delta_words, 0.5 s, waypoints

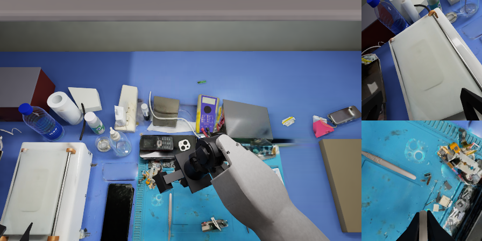R 7 682 136, -32 94 -12, -43 -3 90, 9. L -368 556 25, -1 64 77, 84 42 -34, 89. Camera 743, 0 91 42, 100 0 0

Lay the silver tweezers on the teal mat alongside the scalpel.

R left 4 up 1 near 68 tipaway 5 ccw 32 tipright 4 close 9 L right 0 tipaway 0
